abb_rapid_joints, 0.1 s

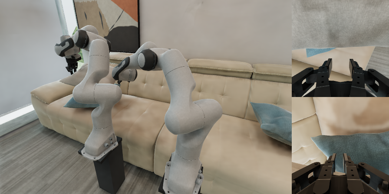R joints 51 43 6 -85 13 171 77, 494 460 222, 32 61 -72, -91 -3 -42, 15. L joints 25 32 46 -87 -29 120 110, 363 880 291, 12 16 -98, -97 -18 -15, 35. Camera -513 -274 659, 82 38 -44, 42 -91 0
T_ROB_R: MoveAbsJ [51.5,43.0,5.5,-85.3,12.7,171.1,76.8], vmax, fine, tool0;
T_ROB_R: g_MoveTo 14.8;
T_ROB_L: MoveAbsJ [24.8,32.4,46.0,-87.4,-28.9,119.9,109.8], vmax, fine, tool0;
T_ROB_L: g_MoveTo 35.1;

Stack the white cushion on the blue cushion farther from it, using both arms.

T_ROB_R: MoveAbsJ [55.2,49.0,3.8,-74.6,11.8,168.0,79.0], vmax, fine, tool0;
T_ROB_L: MoveAbsJ [30.1,36.3,44.2,-80.8,-31.6,116.1,111.2], vmax, fine, tool0;
T_ROB_L: g_MoveTo 35.2;
